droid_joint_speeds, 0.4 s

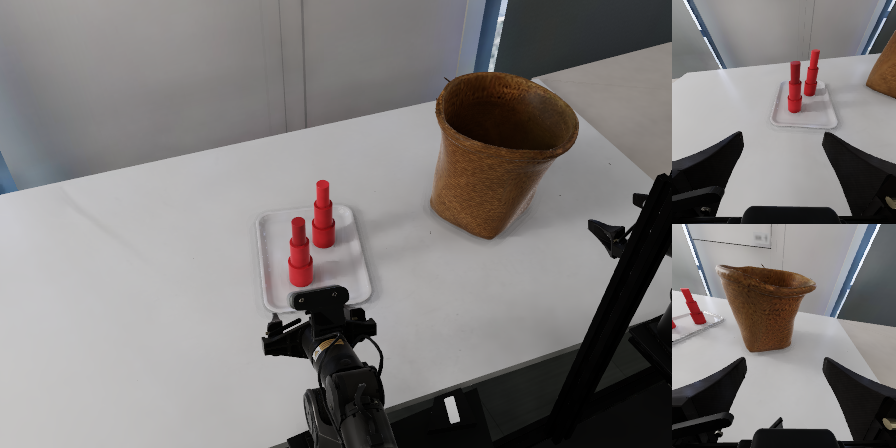R joints 15 0 1 -5 20 1, 178 -264 160, 94 18 -28, 21 -97 9, 100. L joints -5 3 1 3 28 -5, 171 294 131, 91 -2 -42, -7 -99 -9, 100. Camera -427 464 941, 67 -24 -70, -34 -94 0

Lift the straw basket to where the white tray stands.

[-0.07, 0.38, -0.36, 0.12, 0.16, 0.25, 0.07, 0.00, 0.00, 0.00, 0.00, 0.00, 0.00, 0.00]
